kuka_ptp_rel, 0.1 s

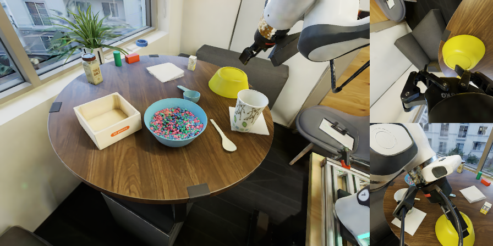R joints -24 -12 9 -134 -48 137 41, 515 -227 140, 21 -60 -77, 47 75 -46, 88. Camera 423 491 396, 32 -66 -68, -86 -51 9

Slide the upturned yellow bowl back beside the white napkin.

PTP_REL {A1 -0.08, A2 1.83, A3 -0.59, A4 2.64, A5 3.06, A6 -1.88, A7 2.24}
GRIP(87.2)
